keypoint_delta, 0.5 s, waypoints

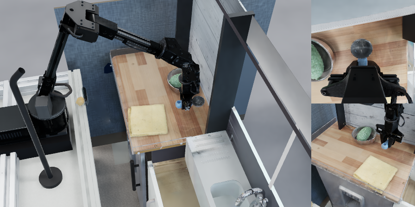R 81 773 696, 3 100 0, 4 0 -100, 20. Camera 814, 0 75 67, 100 0 0

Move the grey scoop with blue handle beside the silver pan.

R499521503495499486494499513
